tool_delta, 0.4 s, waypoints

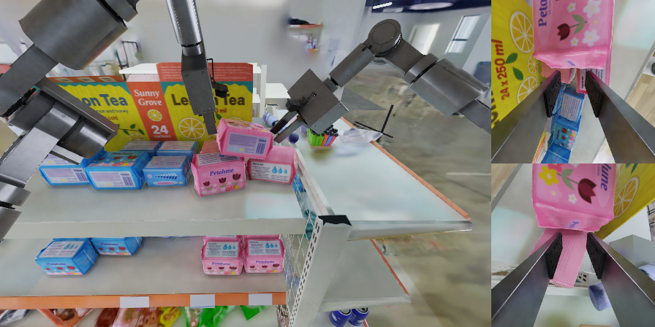R 92 245 530, -64 76 9, -19 -27 94, 31. L -89 195 481, 6 96 28, 19 27 -95, 31. Base. Head 0 33. Camera 732, 0 55 84, 100 0 0

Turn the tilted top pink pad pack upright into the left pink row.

R508499522501500500499 L508497520500500499499 B500500500
